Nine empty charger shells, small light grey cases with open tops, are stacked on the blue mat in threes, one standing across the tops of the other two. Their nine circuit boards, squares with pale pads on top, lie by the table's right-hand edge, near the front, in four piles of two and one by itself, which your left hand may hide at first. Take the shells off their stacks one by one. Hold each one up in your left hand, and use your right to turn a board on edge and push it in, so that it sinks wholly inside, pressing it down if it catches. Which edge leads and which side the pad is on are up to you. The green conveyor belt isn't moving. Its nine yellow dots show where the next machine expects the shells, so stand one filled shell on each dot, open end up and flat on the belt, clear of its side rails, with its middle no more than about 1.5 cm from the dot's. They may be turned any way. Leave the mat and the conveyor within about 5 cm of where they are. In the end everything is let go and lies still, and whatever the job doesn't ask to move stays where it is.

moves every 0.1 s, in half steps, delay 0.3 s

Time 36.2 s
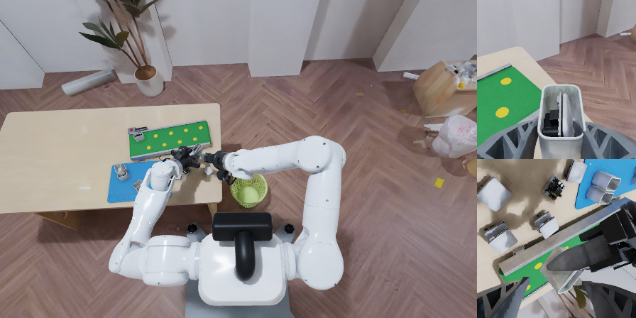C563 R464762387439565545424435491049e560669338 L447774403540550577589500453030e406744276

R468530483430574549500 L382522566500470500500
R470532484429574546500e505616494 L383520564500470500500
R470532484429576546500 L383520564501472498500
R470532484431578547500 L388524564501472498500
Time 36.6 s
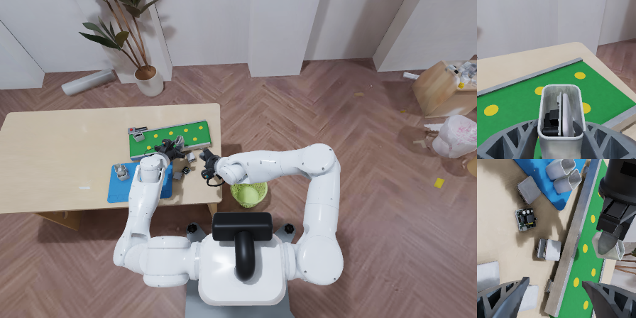C563 R458768384441567545465429560049e564690341 L423779416523550584596500473030e408744283

R470534479431576547500 L391526561500472500500
R474530481442562539500e475598464 L418530547500478500500
R477524483454550531500e474568470 L439532535499484497500
R486510491474530517500 L471532519499492497500
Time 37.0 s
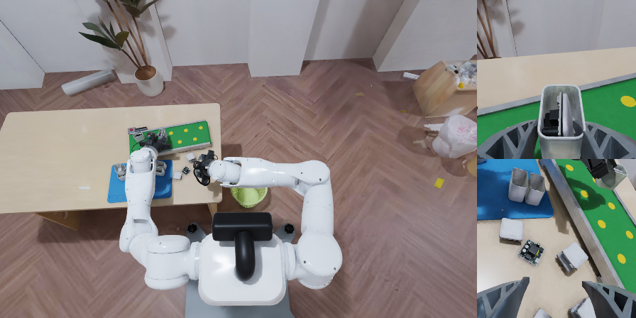C563 R452774382443569544529466590049e564714337 L399784428506549587600500493030e411742295

R491506491488512507500 L491526509
R496500498 L502518501500500500515
L503510499500500500515
L504504502500500500510
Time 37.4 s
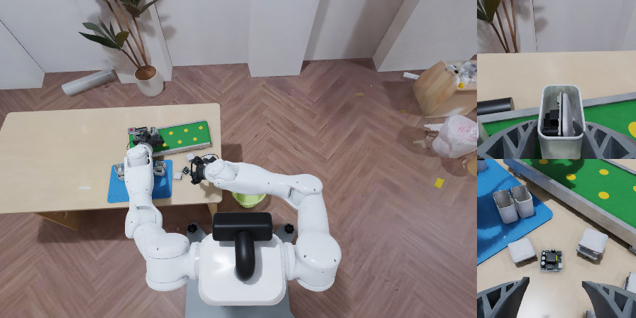C563 R449778379443570543558498581049e560728332 L388789434497549587600500503030e414739305

Re500492504 L504504500
Re500492504
hold
hold
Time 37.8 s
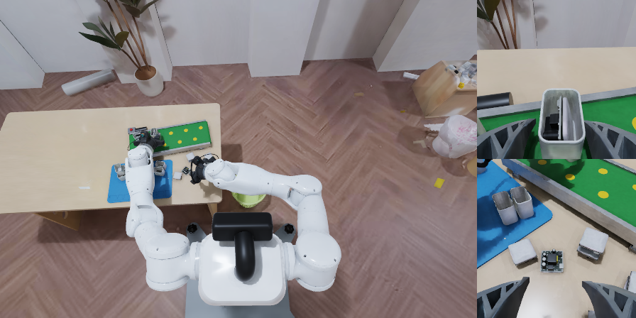C563 R449778379443570543559499581049e560728331 L388791434497549587600500503043e415739306

hold
R496506503 L501490494
R494510504 L501478489
R479532508500500500507 L492448470
R468554511500500500507 L490430451
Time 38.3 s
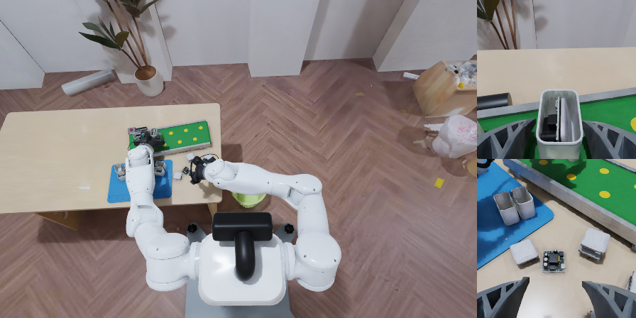C563 R449778379443571542559499581049e559728332 L388791434497550587600500503043e414739305

R466578510498500499507 L475444426
R469588510 L463472409
R482562505 L449496389499496502500
R492532498 L444498380500492500500
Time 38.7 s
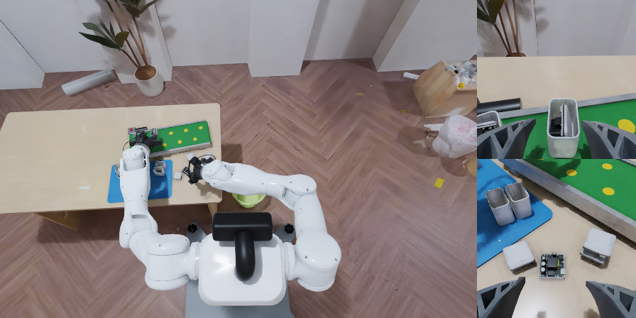C563 R444785382443570543559499580055e555728332 L387781427497549587600499503043e410741294

R494508499 L442502375497482501500
R495504496 L439500373497474501500
R497500496 L444506376500470500506
R497500496 L442514375497466501506
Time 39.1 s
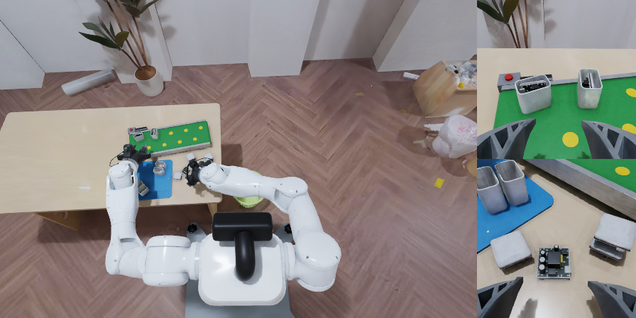C563 R441795383444571543560499580058e549730330 L377778405493549587600499508043e404742274

R497500496 L453520389498470499506
R497500496 L459520405500474500500
R497500496 L473514441500484500500
R497500496 L486504469500492500500
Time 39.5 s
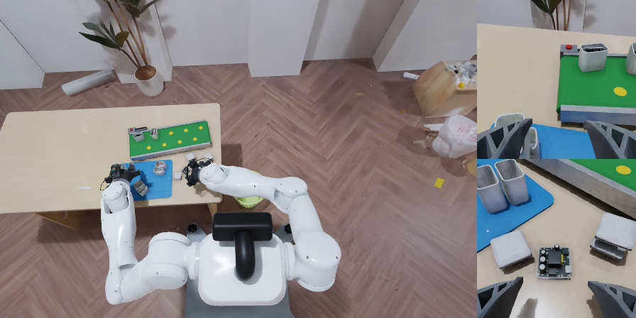C563 R441795383444571543560499580058e548730330 L365779381474550583595500530049e408744254

L494496490e511506496
Le509506500
hold
L501496503
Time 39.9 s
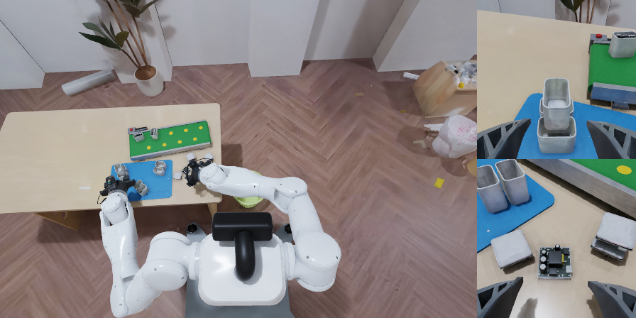C563 R441795383444571543560499580058e548730330 L360782370465550579592500540051e413745246

hold
hold
hold
hold
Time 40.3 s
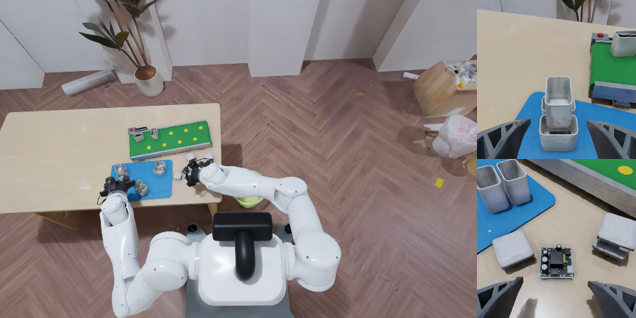C563 R441795383443571543559499580058e548731330 L360782370465550579592500540051e414746246

R497504501 L497504505
R494508504 L495506511
R488524512 L487520527
R482538520 L479530543500498500500
R479546521 L477538549
R478546523 L477538549
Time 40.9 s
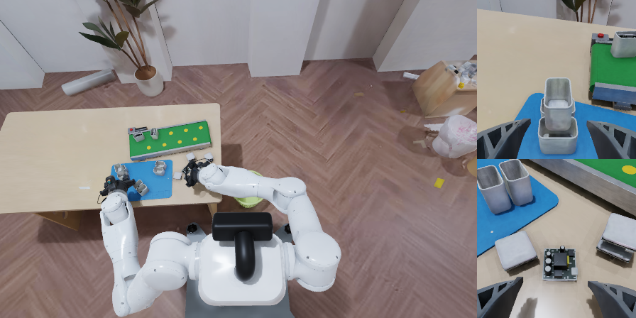C563 R439796383443570542559500581058e546731330 L359783372465550580592500540051e413747248

R487530518501500498494 L484526534500500500494
R495518511501500498494 L491514518500500500494
R501508507503502499487 L497506507499500502487
R503504504501502498487 L499502502499500502487
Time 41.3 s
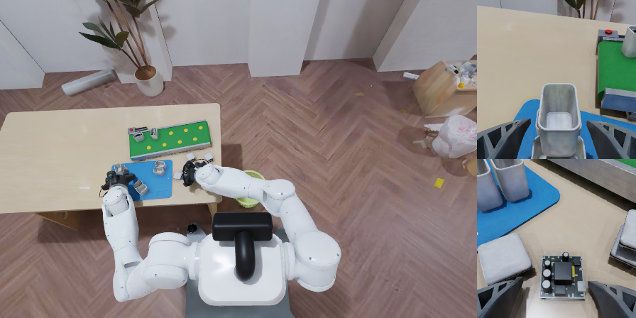C563 R434804386443570542559500581057e538731328 L355789381465550579591500541050e411748258

R503502504500500500487 L497500501500500500487
R503500504500500500487 L497500501500500500487
R504500506501500498487 L498500499500500500487
R505500504501500498487 L498500499500500500487
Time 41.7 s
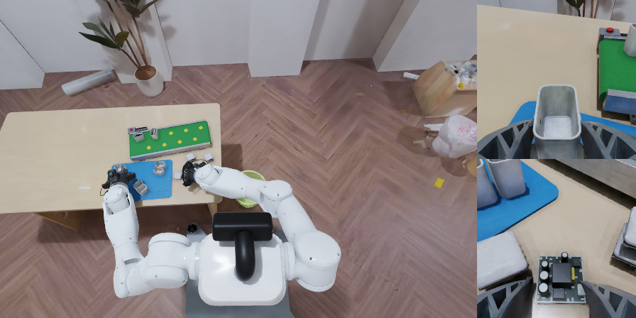C563 R434806387443570542559499581041e535731327 L354791382465550579591500541034e411748260

R505500504501500498494 L498500499500500500494
R503500504500500500494 L498500499500500500494
R503500504500500500494 L500502500500500500494
R503500504500500500504 L500502500500500500504
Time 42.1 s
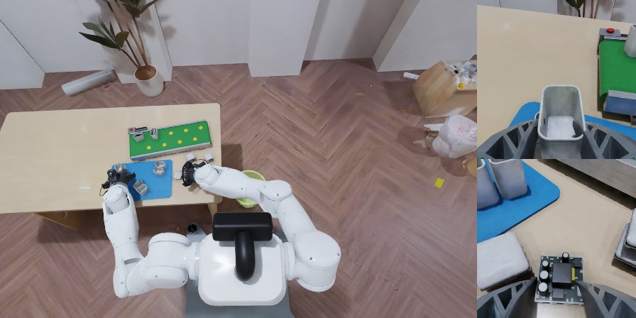C563 R434806387443570542559499581037e535731327 L354791382465550579591500541030e411748260

hold
hold
hold
hold
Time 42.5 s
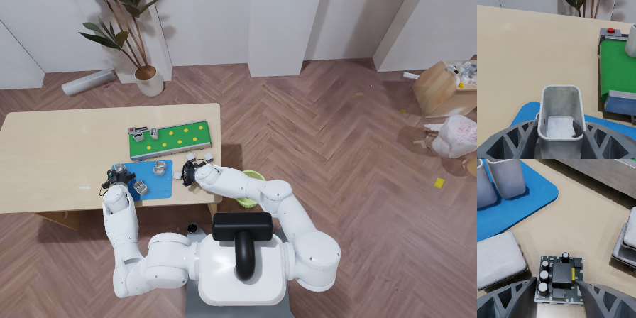C563 R434806387443571542559499581037e536731328 L354791382465550579591500541030e411748260

R501482498504496497500 L500488500
R503466499507492494500 L500476500500504500500
R504424495523470484500 L500466500500514500500
R510392494539448474500 L501466498500522500500
R515396496554428466500 L512478497499528502500
R522422495563418457500 L524490496499530502500
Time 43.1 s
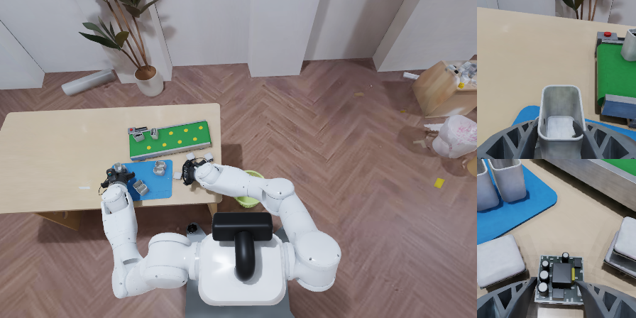C563 R435801387444571542554493584037e538727330 L355788383467550580592499538030e409746260

R528440493564416453500 L563494497497532501500
R528440493565416456500 L598490498497532501500
R529444494567416457500 L626484500500534500500
R530446492567416457500 L635482500500534500500
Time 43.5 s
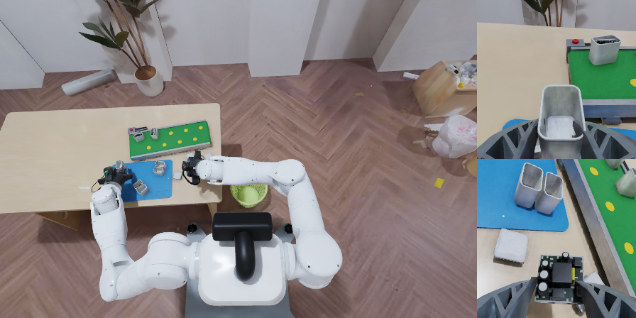C563 R438785387441570540509456590037e546711339 L358783383482549585598499521030e404741257

R528446491567416457500 L639482502500536500500
R528446491567416457500 L639482502500536500500
R528448491566416458500 L637480501500534500500
R528446493567416461500 L640480500498534499500
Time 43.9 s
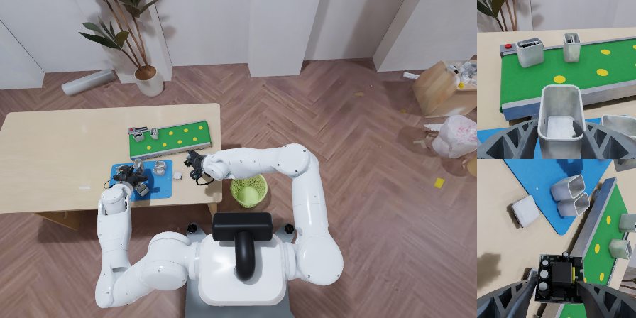C563 R444772386439570537440428535037e546684341 L384780383505549587600499494030e403739252

R529448494567418461500 L640480500499532502500
R530448492567418461500 L639478502502530501500
R522458495564424464500 L638476504500522500500
R516468499559430468500 L635476505500512500500
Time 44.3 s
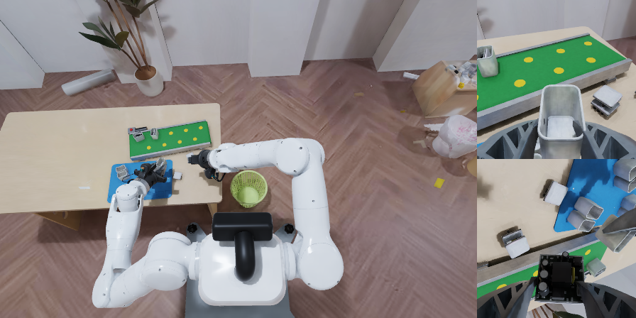C563 R449760384437570533424451458037e543664335 L412776383526550583596499470030e402737252

R504488500539452479500 L624474506503506499500e536542517
R497502505522474486500 L609478503e541542517
R492506503510488494500e501510507 L567482503
R493506501e514512513 L537486502
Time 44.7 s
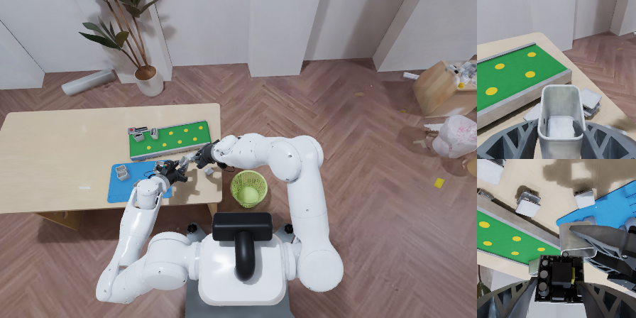C563 R452752384436570531453496412037e537652328 L439773384536551578591499459030e404740255

R495506497 L510494502
R497504496 L504496502
R499504497
R500504496
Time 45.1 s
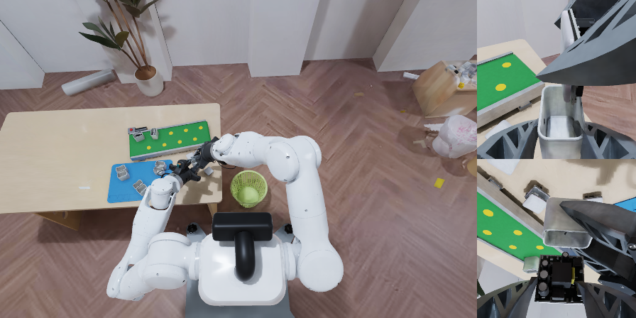C563 R452752385437571531461505408037e536652328 L451771384537550578591499458030e408745257

R500504496
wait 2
R496500500500504500500
R489498504500510500500
R491502500500506500500
R494504499e509510509
R497518501e510518516
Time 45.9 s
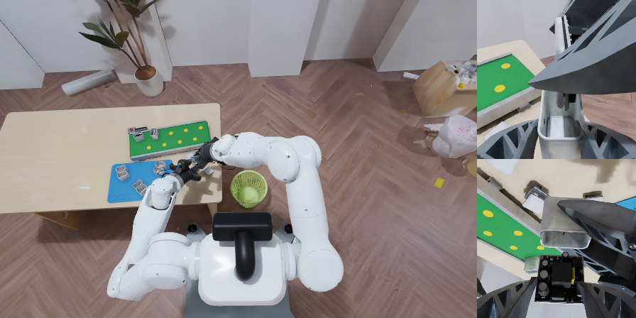C563 R451753385437571532458505409037e536653328 L451770384537550578591499458030e408745257

R497528501
R499534502
R501534503
R499524502
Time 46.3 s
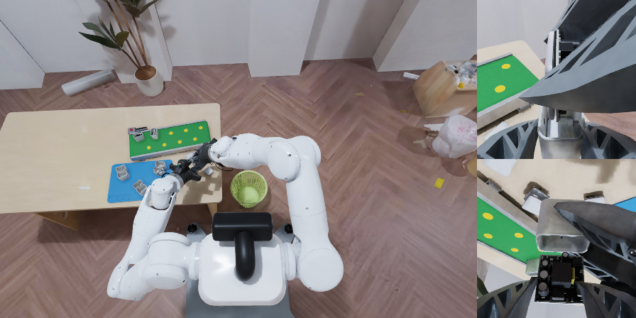C563 R450755385438571533457505410037e536655330 L451770384537550579591499458030e408745257

R499512502e510516511
R498502504e512510508
hold
hold
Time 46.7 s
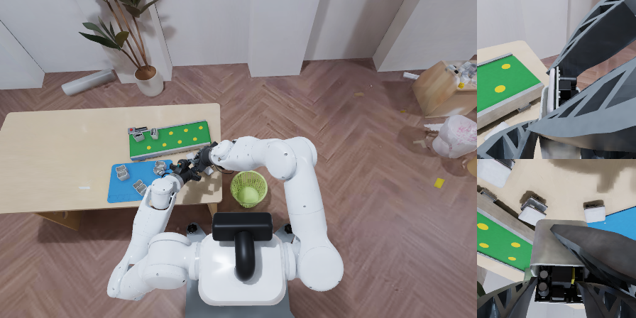C563 R450761385438571533457505410037e536659332 L451770384537550579591499458030e408745257

hold
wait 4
R500502500500502500514
R500502500500502500513
R502500496499500502509
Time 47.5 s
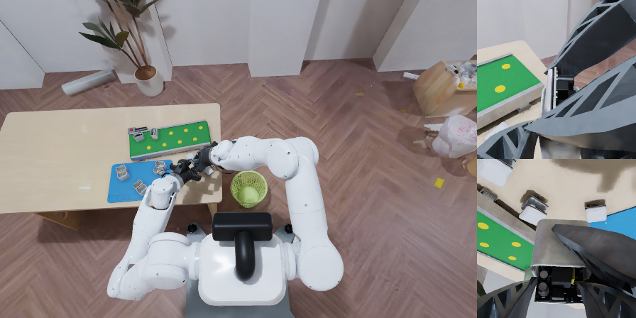C563 R450761385438571533457505410037e537660333 L451770384537550579591499458030e408745257

R502498496
R518478491496506503500
R529456485494510504500
R532468493478534514500e553482501 L493502510500496500500
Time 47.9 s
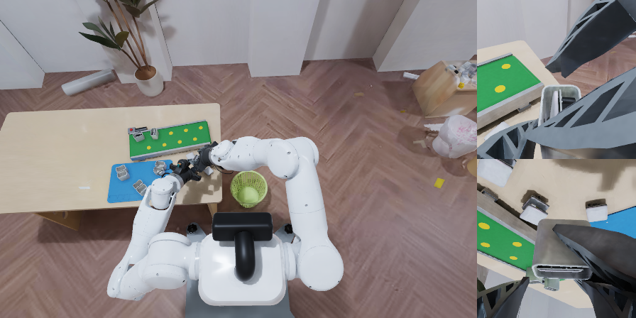C563 R450761385438571533457504410049e538659333 L451770384537550579591499458030e408745257

R530494501463554522500e558510514 L486504520500494500500
R530520497448570531500 L463514549500484500500
R531526499443582537500 L442522574500474500500
R531530499443586541500 L429526593498466499500
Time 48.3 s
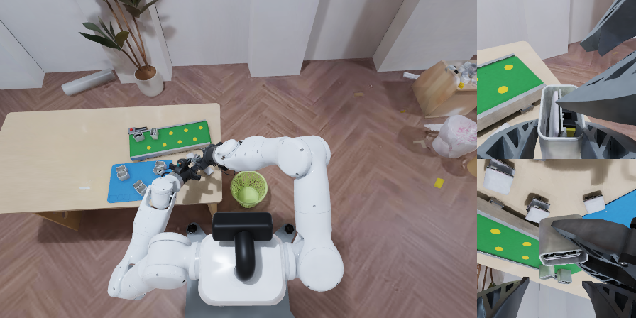C563 R454755384439570536446495416049e543656332 L451770385536550579591499459030e409746257

R530530497444586544500 L423528601498464499500
R530530497446584552505 L423526605501464498500
R530530497452582559505 L421528606501464498500
R534532498455580567500 L422528607500464500500
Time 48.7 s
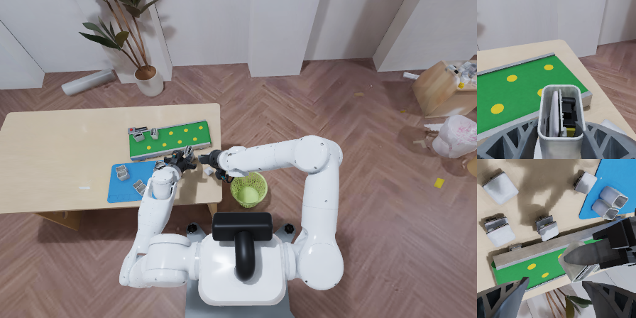C563 R462760386444570544418448477049e558667337 L438775401519550584598500479030e415751269

R533532496457578572500 L421526606500462500500
R535536497454576569500 L429530599501466498500
R533536496448574566500 L434536593501468498500
R532532498446574567500 L455538563498478499500
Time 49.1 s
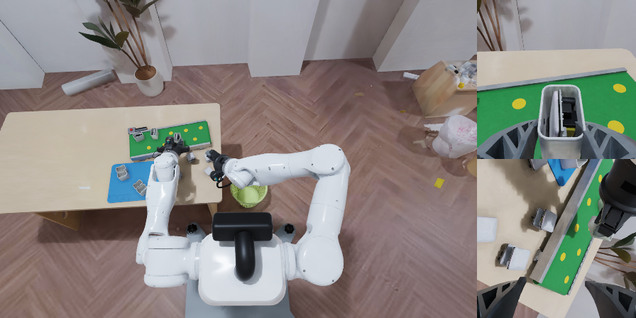C563 R469764388443560557456420541053e572689338 L420780422495550587600500506030e423753287

R534532498445572565500e520616443 L475536539498488499500
R534534498440574560505e502600445 L486530515
R530530501439576558505 L496524505
R526526501445570547500 L500514500498500499515
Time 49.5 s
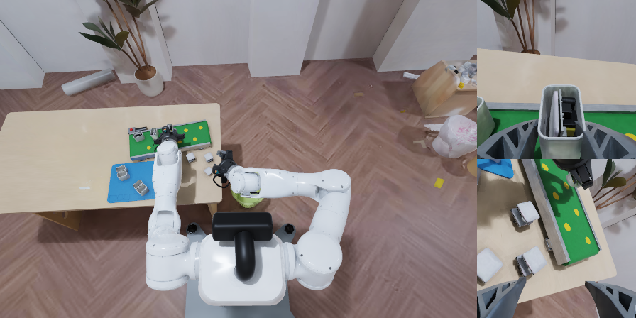C563 R476770388449555566527437573053e582718330 L409787438479549585597499524030e430749304

R522522500451562539500 L503508499498500499515
R510512498468538525500e477528487 L503504499500500500510
R501506498483518512500e491504500 L501504498
R501500503495506502500
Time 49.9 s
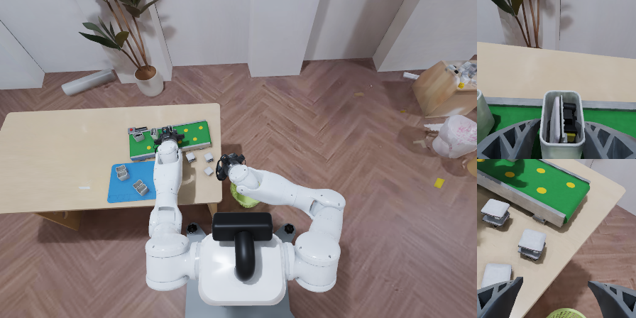C563 R483776389463566565579486560058e580735320 L408791439478550584596499526038e432748307

R496496503 L501504498
R497498501 L501504498
R497496501 L501504498
R497496501 L501504498
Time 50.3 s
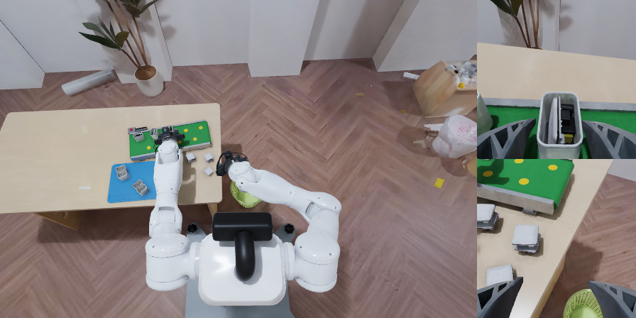C563 R484778388466571562587499550058e577739319 L408790439478550584596499526043e432748307

R497498501
R498498499
hold
R493500501 L500488496
R489500504 L502476490
R469506514 L502448472500502500500
R449512522 L500428453
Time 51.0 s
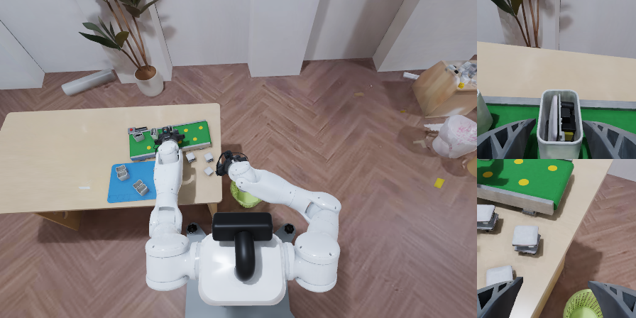C563 R484778389466571562587499549058e576739319 L408791439478550584597499526043e431748306

R433524528500498500500 L491442427498510499505
R429536533500496500500e434490526 L484468408496516500505
R442544528 L471488384493520501508
R458544522 L475492375491524500506
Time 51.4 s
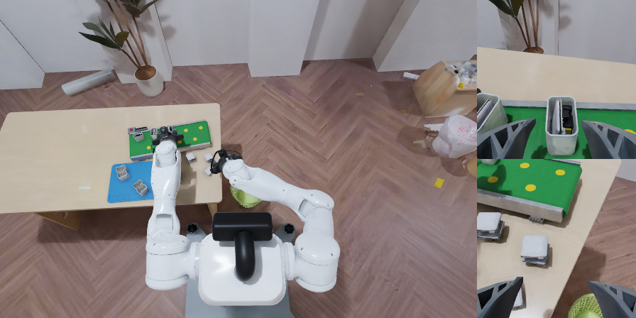C563 R476779392465570562587499550058e570739322 L409781431480551583597499524044e428751298

R480530510 L468496367488524501508
R494512504 L470496368488524501506
L470508368489522504508
L472522369489522504506
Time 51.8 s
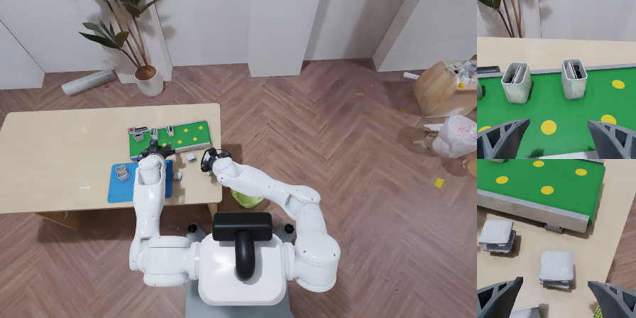C563 R466787397464570561586500551058e559738325 L405778409494556583600499509053e416751277

L478546392490520502506e462442409
L479560415490514502500e475454435
L487552447493508501500
L491532476
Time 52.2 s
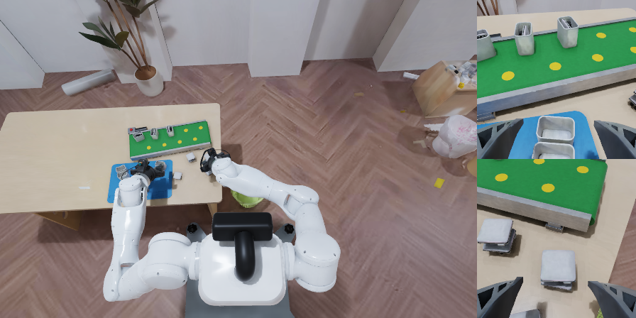C563 R465788397464571561586499551058e558738325 L400781384507561579600499492063e406742255

L498512495
L501504498
hold
hold
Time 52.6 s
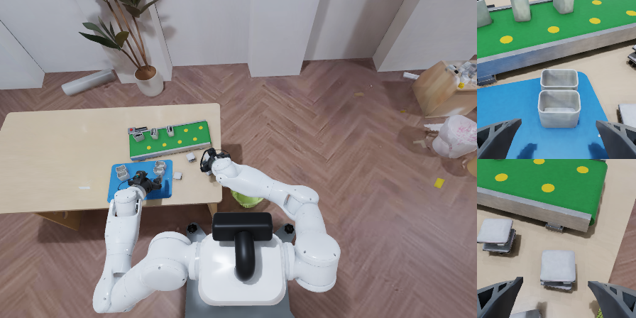C563 R465788397464571561586499551058e558738325 L398789375510564576599500487065e403737248

R498504504 L500504504
R497508505 L501508507500502500500
R490524515 L503524526
R486538524 L504536542
R487544527 L505542549
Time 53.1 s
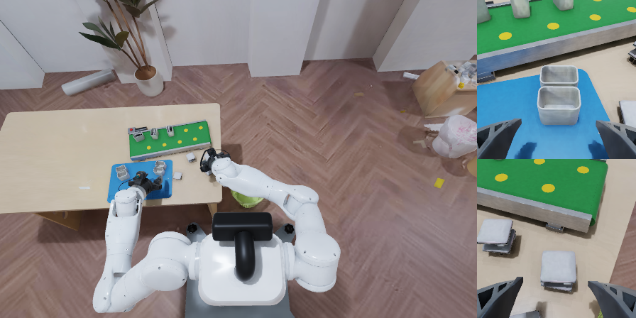C563 R465788398464570561586499551058e557737325 L398790375510564576599500487065e403738249

R487544527 L505540551
R491530520500502500494 L502526537500500500494
R497516512500502500494 L501512521500500500494
R500506504500500500487 L499502511502500501487
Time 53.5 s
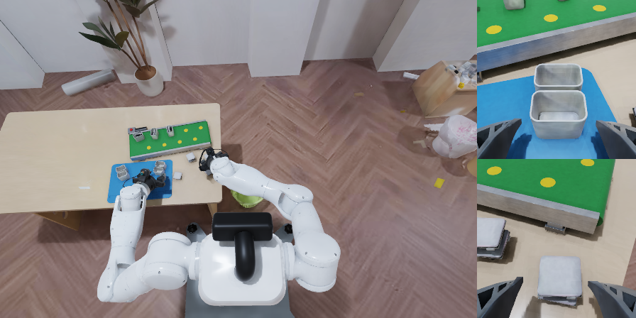C563 R462795402464570561586500551058e553737326 L399798382511564576599500486065e403740256

R500502500500500500487 L502500505500500500487
R500500500500500500487 L501498503500500500487
R502500501500500500487 L500496504500500500487
R502500501500500500487 L500496504502500501487
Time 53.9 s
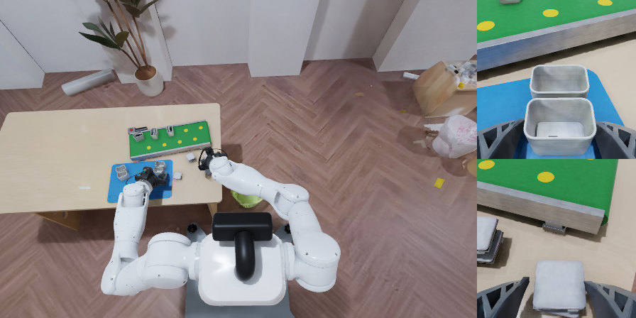C563 R461798404464570561586500551046e549736326 L399801385511564576599500486053e404742260

R500500500500500500487 L499496502502500501494
R502500501500500500494 L500498500500500500494
R502500501500500500494 L500498500500500500494
R500500500500500500494 L500498500500500500504
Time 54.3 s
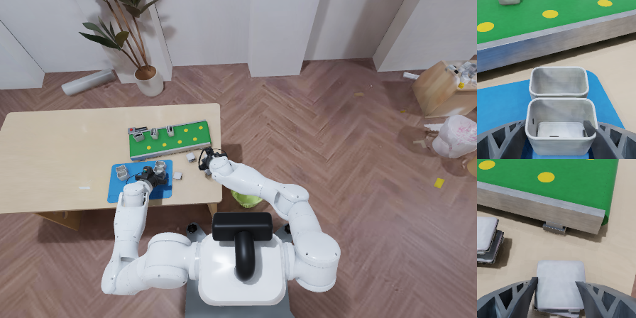C563 R461798404464570561586500551036e549736326 L399801386511564576599500486046e404742260

R500500500500500500504
hold
hold
hold
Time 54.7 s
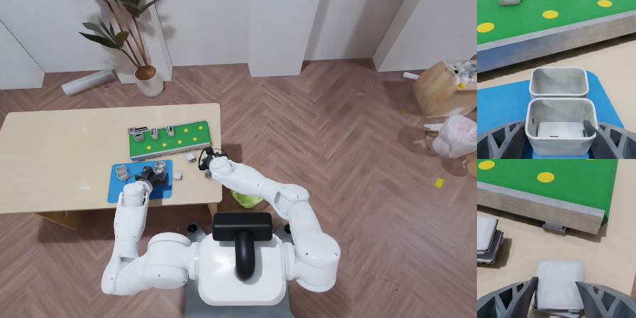C563 R461798404464570561586500551036e549736326 L399801386511564576599500486046e404742260

R501486498502496496500 L503488499500504500500
R499470497503490495500 L507476499500506500500
R496434494513466482500 L537436493500526500500
R495408487520444472500 L564402486500544500500
R494416484530424461500 L588400482501564503500
R497438483537412455500 L612420474499578502500
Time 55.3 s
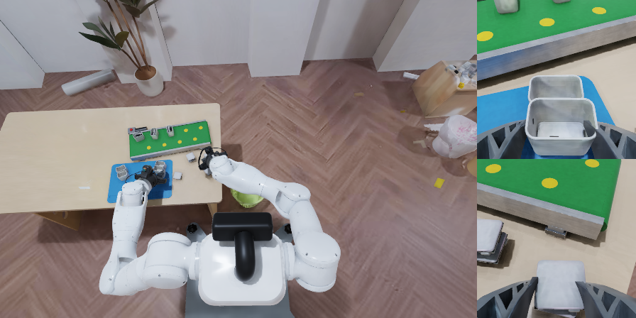C563 R461794403463571560582495557036e552733328 L402797385515564575598500481046e402739260

R502460481542408454500 L618440472499582502500
R502462486547408456500 L618448476501584503500
R502466481548406459500 L600460481501574503500
R502466481549406461500 L587460488502562501500
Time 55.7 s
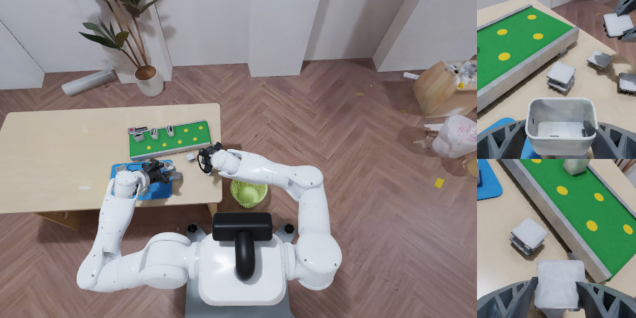C563 R459780399449570550533462586036e560716337 L422779380549564559578499437046e392727264

R506466483552408465500 L555472497502538501500
R502466481553408468500 L530482503503520499500
R500468478555408473500 L510494502502508501500
R498468481556408476500 L504498502
